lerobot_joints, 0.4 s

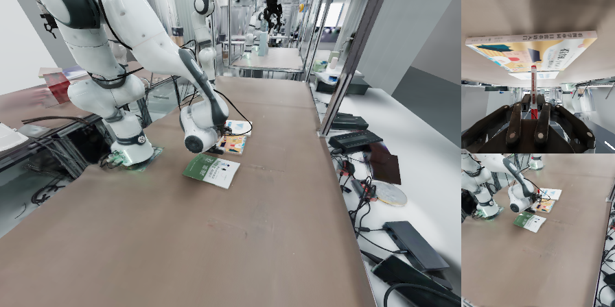R joints -35 20 33 -144 76 119 23, 407 231 120, 0 94 -34, -100 0 0, 15. Camera 649 -514 580, -20 74 -64, 96 27 0
{"j1.pos": -35.3, "j2.pos": 20.4, "j3.pos": 33.4, "j4.pos": -144.3, "j5.pos": 75.7, "j6.pos": 118.6, "j7.pos": 22.8, "grip.pos": 23}

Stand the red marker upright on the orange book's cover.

{"j1.pos": -34.8, "j2.pos": 25.1, "j3.pos": 32.5, "j4.pos": -142.6, "j5.pos": 75.1, "j6.pos": 120.3, "j7.pos": 20.5, "grip.pos": 0}
